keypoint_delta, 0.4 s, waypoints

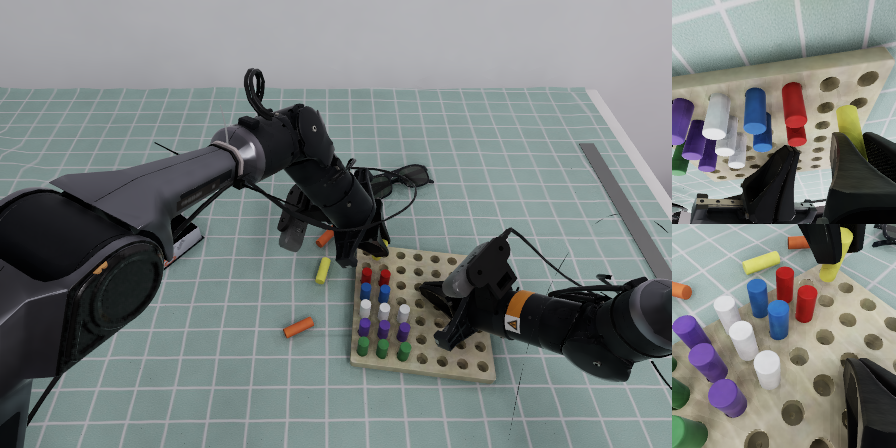R 141 529 309, -61 55 57, 69 1 73, 0. L 68 492 361, 51 86 -2, 18 -8 98, 12. Camera 554, 1 78 63, 100 -2 0

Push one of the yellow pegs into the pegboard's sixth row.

R500501500503505497503506497 L504503495502499486506497509
